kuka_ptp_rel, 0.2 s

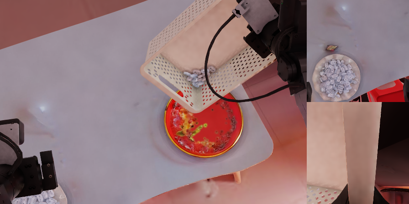R joints -2 103 112 -45 0 -43, 506 -250 350, 81 -3 -59, 37 -75 55, 15. L joints 13 78 98 -84 7 12, 275 272 321, 45 -3 -89, -2 -100 2, 98. Camera 107 49 1000, 35 -6 -93, -17 -99 0

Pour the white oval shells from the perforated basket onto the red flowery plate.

R: PTP_REL {A1 -2.28, A2 -2.35, A3 -7.36, A4 9.61, A5 -3.15, A6 -2.15}
R: GRIP(0.0)
